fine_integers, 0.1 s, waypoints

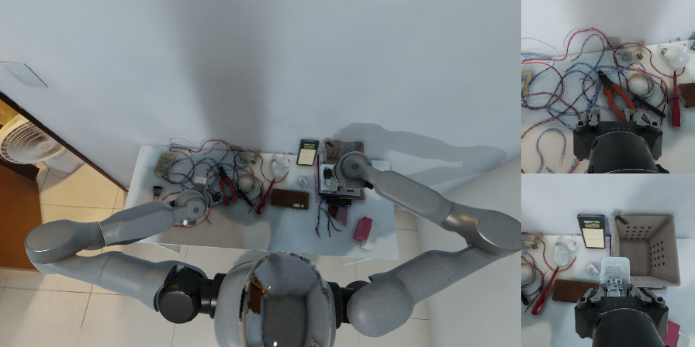R 444 -203 225, 29 1 -96, 3 -100 0, 30. L 380 248 128, 46 -9 -88, -17 -99 1, 47. Camera 26 38 1255, 37 2 -93, 7 -100 0
44361,-20302,22545,-31069,-506,-4561,3016,38043,24771,12758,29924,-2533,7412,4703

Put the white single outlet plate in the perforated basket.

50671,-27475,21902,-31058,-269,-4658,1486,38062,24740,12804,29941,-2520,7405,4762
